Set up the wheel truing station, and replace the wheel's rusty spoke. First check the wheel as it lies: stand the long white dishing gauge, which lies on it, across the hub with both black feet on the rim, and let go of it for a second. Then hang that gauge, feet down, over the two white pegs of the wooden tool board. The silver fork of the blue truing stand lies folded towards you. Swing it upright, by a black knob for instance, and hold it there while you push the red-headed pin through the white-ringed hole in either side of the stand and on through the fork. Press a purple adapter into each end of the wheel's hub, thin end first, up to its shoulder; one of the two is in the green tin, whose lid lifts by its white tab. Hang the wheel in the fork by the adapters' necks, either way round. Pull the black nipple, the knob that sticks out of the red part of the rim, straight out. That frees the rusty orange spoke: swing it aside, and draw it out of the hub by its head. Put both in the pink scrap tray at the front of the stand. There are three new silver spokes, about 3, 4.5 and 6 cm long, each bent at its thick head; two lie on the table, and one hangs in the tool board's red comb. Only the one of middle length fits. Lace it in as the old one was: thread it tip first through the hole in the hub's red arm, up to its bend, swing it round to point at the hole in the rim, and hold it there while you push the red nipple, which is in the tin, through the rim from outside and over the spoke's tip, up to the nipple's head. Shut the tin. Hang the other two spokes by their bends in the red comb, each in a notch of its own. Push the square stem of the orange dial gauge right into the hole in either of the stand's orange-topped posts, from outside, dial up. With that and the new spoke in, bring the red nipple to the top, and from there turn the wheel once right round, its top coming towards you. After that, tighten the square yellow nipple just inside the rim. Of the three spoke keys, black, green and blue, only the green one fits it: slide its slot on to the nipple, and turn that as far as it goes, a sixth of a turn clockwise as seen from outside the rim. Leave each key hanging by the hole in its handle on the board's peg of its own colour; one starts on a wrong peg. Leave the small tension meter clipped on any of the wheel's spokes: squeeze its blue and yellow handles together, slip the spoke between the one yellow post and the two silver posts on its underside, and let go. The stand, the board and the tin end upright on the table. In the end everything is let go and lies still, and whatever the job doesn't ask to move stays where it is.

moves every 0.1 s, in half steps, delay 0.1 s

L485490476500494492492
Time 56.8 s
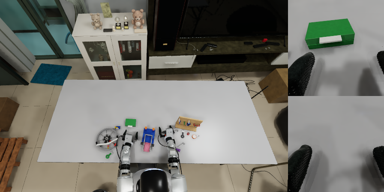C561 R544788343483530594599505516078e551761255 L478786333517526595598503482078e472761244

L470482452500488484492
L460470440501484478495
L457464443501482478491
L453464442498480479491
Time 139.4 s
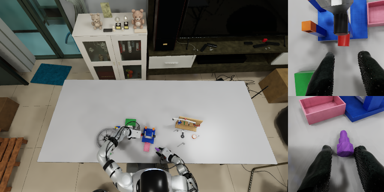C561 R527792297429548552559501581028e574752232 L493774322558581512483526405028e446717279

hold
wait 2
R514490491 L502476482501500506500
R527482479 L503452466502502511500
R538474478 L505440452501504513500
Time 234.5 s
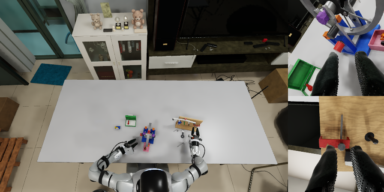C561 R599770335520511597402502520018e583734266 L489771309577524559535560428020e435727258

R505502515
R502502517
R501500513500502502482
R503500507500502502482
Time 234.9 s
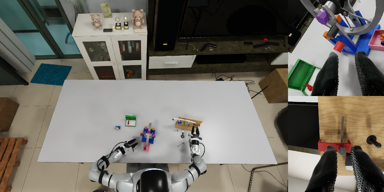C561 R600771337520511597402502520014e582735267 L489771309577524559535560428020e435727258

R499500504500500502491
R500500502500500502492
R500500502500502502491
hold
hold
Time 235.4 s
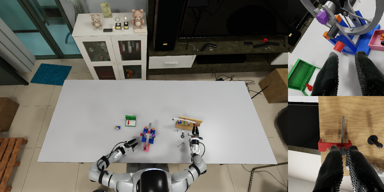C561 R600771337521511597402502521009e582735267 L489771309577524559535560428020e435727258

hold
hold
R500476500 L493480515493488496500
R498452500 L485460529485474493500
R497430495 L481458541480466489500
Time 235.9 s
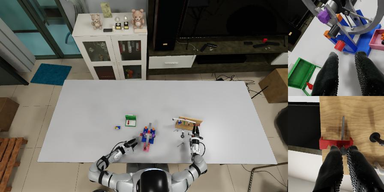C561 R601768338522511597402501522009e583732267 L488769310575525561538559428020e434726258

R492424492 L483472539478466487500
R490448492 L490486528484474490500
R487482493 L485494529482472490500
R489506495 L482498535482468490500
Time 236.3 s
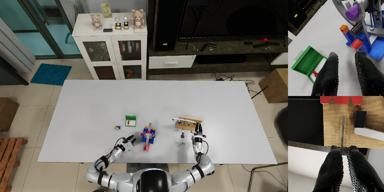C561 R601756337522510597402501522009e587720266 L485765316565529570554548431020e433722257

R496502499 L476502542478464489500
L478506544478462487500
L480510543478462487500
L480512543478462487500
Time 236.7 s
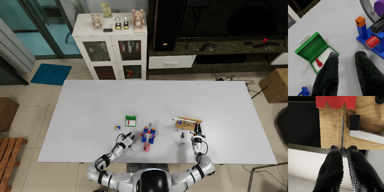C561 R600756337521512597402501521009e587720266 L481766322551535578570535438020e434722259

L478512542478462489500
L476512544476462488500
L472512545476462488500
L474512545478462489500
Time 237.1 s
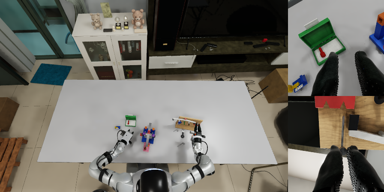C561 R599756337521512597402501521009e587720266 L478769329536544582584522451020e436724263

L472516545478460489500
L474518545478460489500
L472526545478460489500
L474530543482464490500
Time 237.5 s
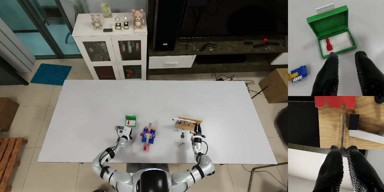C561 R600756337521512597402501521009e587720266 L474774336521555581595510469020e439726268

L480520533487474493500
L482516525493480496500
L487514522495484497500e516518510
L493514521497486495500
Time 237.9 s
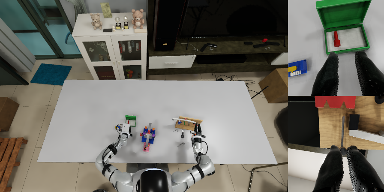C561 R600756337521512597402501521009e587720266 L471779340511562578598504483020e443729272

L491512521498488498500
L490506518500490500500
L495508515498492498500
L495506515498492498500
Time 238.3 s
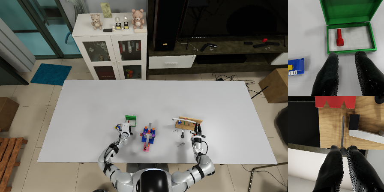C561 R600756337521512597402501521009e587720266 L470783341507564577599503489020e445732273

L497508516498494498500
L495504513498494498500
L497498512
L502492511
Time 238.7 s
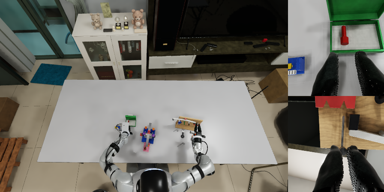C561 R600756337521512597402501521009e587720266 L468786342504566575600502493020e447733274

L506488512
L506488512
L506488512
L503492507
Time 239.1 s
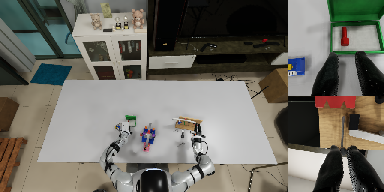C561 R600756337521512597402501521009e587720266 L469785343504566575600501494020e447733274

L501496504
hold
hold
hold
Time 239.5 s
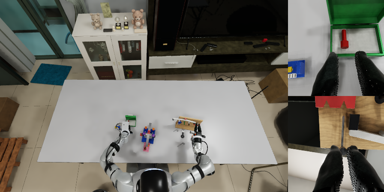C561 R600756337521512597402501521009e587720266 L469785344504565576600501494020e447733275

hold
L504508511
L504516519
L502520521
L494518517
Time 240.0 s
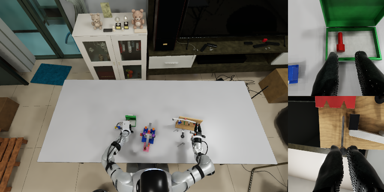C561 R600756337521512597402501521009e587720266 L470786346505565576600499494020e449734276

L493516515
L495514513
L496510509
L494510509
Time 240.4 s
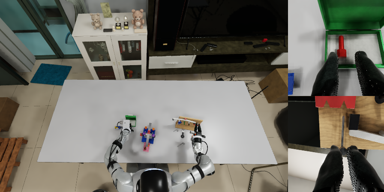C561 R600756337521512597402501521009e587720266 L470789348505565576600500494020e453735278

L496512509
L498512508
L495508505502500502479
L496504501502500502479
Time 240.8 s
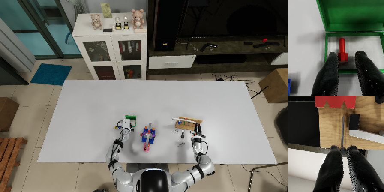C561 R600756337521512597402501521009e587720266 L470790350505565576600499494016e455736279

L498502500502500502488
L498504498499502504488
L498504498499502504488
L498504498
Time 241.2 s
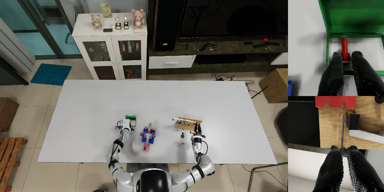C561 R600756337521512597402501521009e587720266 L470790350504564576600500494012e455736279

hold
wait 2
L500480500
L498458500
L499450475500512498490
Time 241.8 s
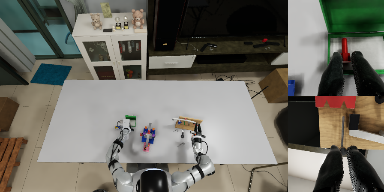C561 R600756337521512597402501521009e587720266 L469789350503565576600502494012e454735279

L503452451501524496490
L505466430501536496490
L516480420501542496490
L515498415501544496490
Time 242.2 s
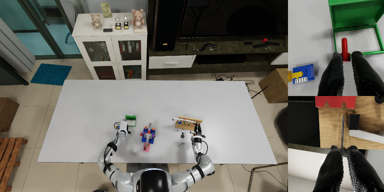C561 R600756337521512597402501521009e587720266 L467782342513565575598503481012e444729273

L512506419503544497490
L512504447503530497490
L510508457503524497490
L507512459503522497490
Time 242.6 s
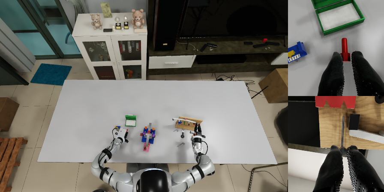C561 R600756337521512597402501521009e587720266 L468783329530565570591501460012e437726264

L497516456502522498490
L500512463502520498490
L500512473502514498490
L498514479500508500490
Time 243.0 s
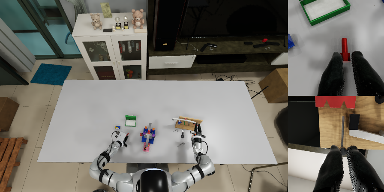C561 R600756337521512597402501521009e587720266 L469786322539564566586501449012e436726261

L497514485500506500490
L495514487
L496512489500504500490
L497514493
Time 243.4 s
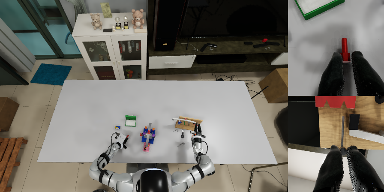C561 R600756337521512597402501521009e587720266 L468788320541564564584501445012e436727260

L499516496
L497514497
L497508497
L497504497
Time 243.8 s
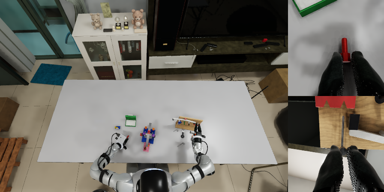C561 R600756337521512597402501521009e587720266 L469790320542564564583501444012e436728260

L497504495500498498514
L497502495500498498511
L497502497500498498508
hold
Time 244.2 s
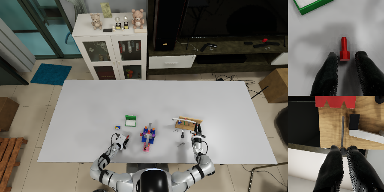C561 R600756337521512597402501521009e587720266 L468791319542564564583501444022e436729260

hold
hold
hold
hold
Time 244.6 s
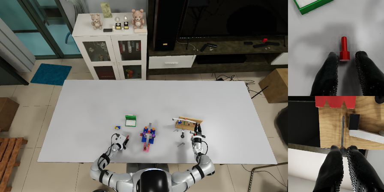C561 R600756337521512597402501521009e587720266 L468791319542564564583501445022e436728260

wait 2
L492488488
L485478476
L488476473
L496482481498502498500
L499488485
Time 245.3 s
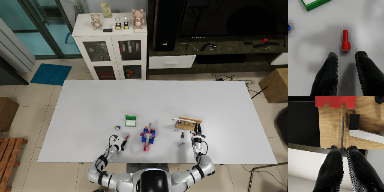C561 R600756337521512597402501521009e587720266 L465788316542564564583502445022e434725257

L497492485
L497492485
L497492485498500500500
L499494487
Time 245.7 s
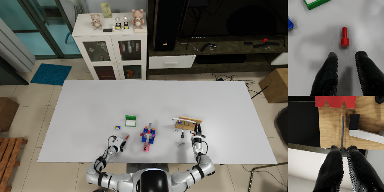C561 R600756337521512597402501521009e587720266 L464786314542564564583502444022e433723255

L502498492
L501502494
L501502496
L501502496
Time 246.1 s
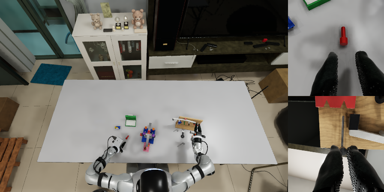C561 R600756337521512597402501521009e587720266 L464785313542564564583501444022e433722255

L501502496
L501502496
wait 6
L508510512
L512516521
L513520525
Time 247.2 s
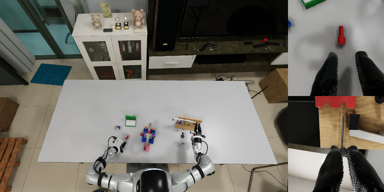C561 R600756337521512597402501521009e587720266 L465787313543565563583500444022e433723255

L507516524
L506512520
L504510519
L505508515
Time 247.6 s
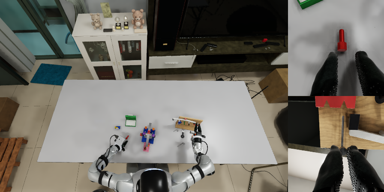C561 R600756337521512597402501521009e587720266 L467790316543565563583499444022e435726258

L507508516
L505508515
L505508515
L504504511502502502478
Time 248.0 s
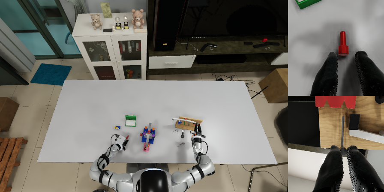C561 R600756337521512597402501521009e587720266 L468792318542565563583499445022e436728259

L502500509502502502478
L503498507502502502488
L503498505502502500488
L503498505502502500488
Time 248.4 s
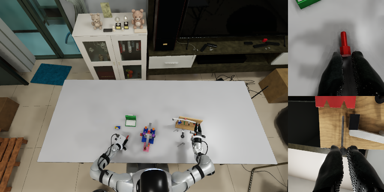C561 R600756337521512597402501521009e587720266 L468792318542566563583500445012e436729260

L503498505
L501498504
L502498502
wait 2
L500476500
L500456500
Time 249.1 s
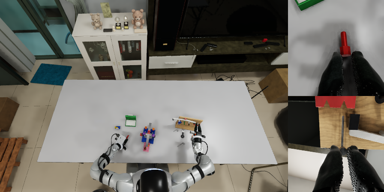C561 R600756337521512597402501521009e587720266 L468792319542565563583501444012e436728260

L521430488508504493490
L545416481514508485490
L564408471521514478490
L577408468525518473490
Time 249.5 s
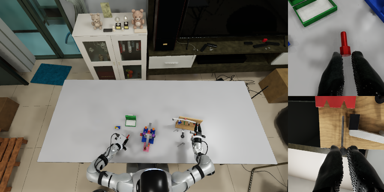C561 R600756337521512597402501521009e587720266 L471780317546561565581501441012e433722257

L577408466526518473490
L579404466529520472490
L577406466528520474490
L578406464528520474490
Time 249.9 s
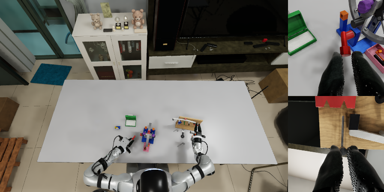C561 R600756337521512597402501521009e587720266 L484765311561542567574499433012e432717253

L576406464528520474490
L576406462528518474490
L549438474518512482490
L524470485508506490490
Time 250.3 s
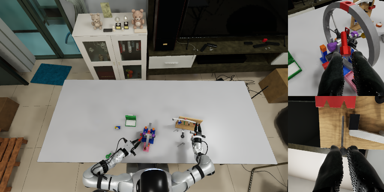C561 R600756337521512597402501521009e587720266 L496750306573522565566500425012e432716252

L506492493
L503496495
L503498495
L503500497
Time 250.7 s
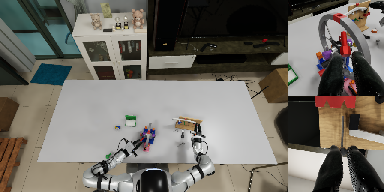C561 R600756337521512597402501521009e587720266 L498747305575518564565500424012e432716252

hold
hold
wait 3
R478500479493506513491
R458500458484512525491
